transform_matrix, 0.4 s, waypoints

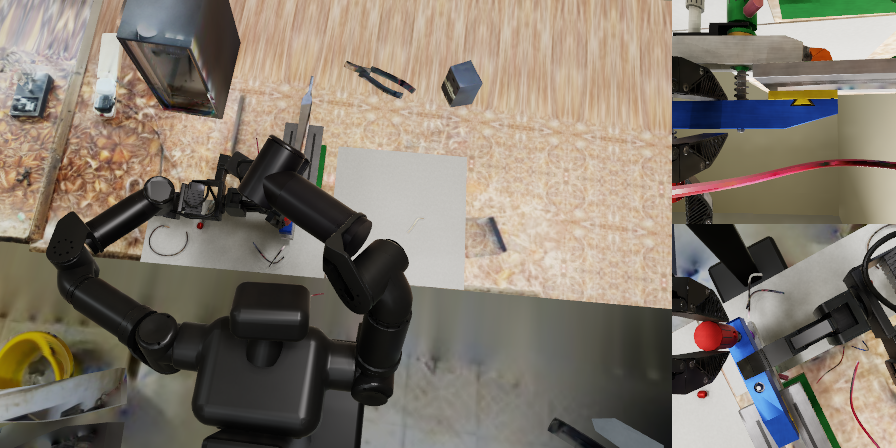R 335 23 222, 1 3 -100, 90 -44 -1, 30. L 381 26 148, 4 -100 -1, -1 -1 100, 33. Camera -20 -146 1445, 28 3 -96, 13 -99 0
right matrix: 0.445 0.896 0.007 0.335 0.895 -0.445 0.026 0.023 0.026 -0.005 -1.000 0.222; gripper: 0.030
left matrix: 0.999 -0.007 0.035 0.381 0.035 -0.011 -0.999 0.026 0.008 1.000 -0.011 0.148; gripper: 0.033

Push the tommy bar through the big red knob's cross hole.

right matrix: 0.445 0.895 0.005 0.335 0.895 -0.445 0.026 0.023 0.026 -0.007 -1.000 0.222; gripper: 0.000
left matrix: 0.997 -0.045 0.067 0.375 0.061 -0.115 -0.991 0.096 0.053 0.992 -0.112 0.139
